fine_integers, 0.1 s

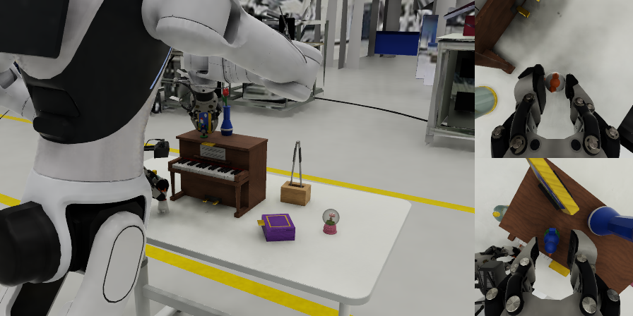R 422 48 234, 35 25 -90, 58 -81 0, 40. L 264 93 57, 41 -57 -71, -81 -59 0, 27. Camera -658 -730 565, 81 50 -31, 52 -85 0
42169,4795,23367,-28047,-8968,-6302,4029,26379,9342,5698,23357,-11893,9649,2662

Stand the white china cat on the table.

42289,5090,22316,-28045,-9008,-6213,3992,26384,9345,5586,23357,-11891,9641,1432
